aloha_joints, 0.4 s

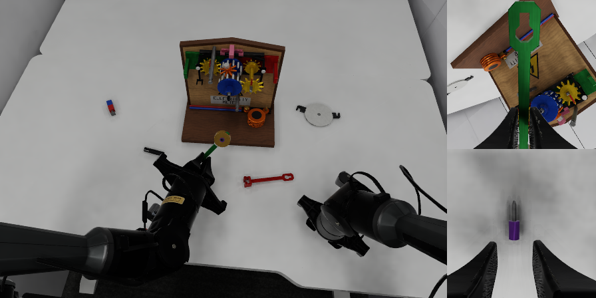R joints 27 92 -33 -20 33 82, 224 -235 43, 13 -11 -98, -62 -78 0, 27. L joints -69 100 -47 -86 -54 -99, 292 27 168, 89 -12 -43, 35 79 51, 7. Camera 16 -43 702, 50 5 -87, 10 -99 0
[-1.211, 1.749, -0.814, -1.505, -0.949, -1.732, 0.07, 0.474, 1.611, -0.578, -0.357, 0.570, 1.435, 0.27]

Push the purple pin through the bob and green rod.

[-1.211, 1.749, -0.814, -1.505, -0.949, -1.732, 0.00, 0.460, 1.670, -0.566, -0.395, 0.501, 1.474, 0.26]
